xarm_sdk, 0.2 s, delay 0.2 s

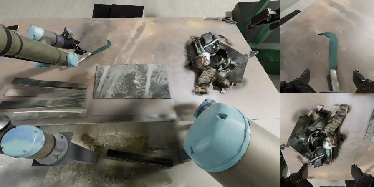R 370 -497 416, 48 0 -88, -1 100 -1, 87. L 646 375 93, 54 -41 -74, -76 -61 -21, 87. Camera -114 0 749, 50 -2 -87, -3 -100 1
right.set_servo_cartesian([370.3, -497.1, 415.7, -179.3, 28.6, -179.1])
right.set_gripper_position(848)
left.set_servo_cartesian([646.2, 374.5, 92.9, -164.0, -39.6, -61.4])
left.set_gripper_position(847)

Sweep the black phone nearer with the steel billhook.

left.set_servo_cartesian([644.5, 372.9, 50.7, -176.7, -44.3, -44.0])
